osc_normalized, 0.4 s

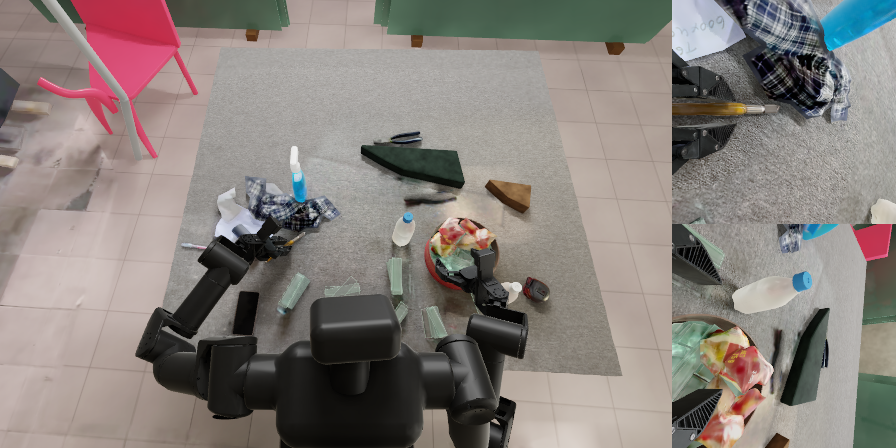R 373 -330 176, 78 23 -58, 27 -96 -1, 108. L 446 217 26, 36 -45 -81, -78 -63 0, 26. Camera -6 12 1238, 41 2 -91, 2 -100 -2

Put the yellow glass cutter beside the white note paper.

[0.000, 0.000, 0.000, 0.000, 0.000, 0.000, -1.00, 0.000, 0.002, 0.000, -0.004, 0.002, 0.000, 0.51]
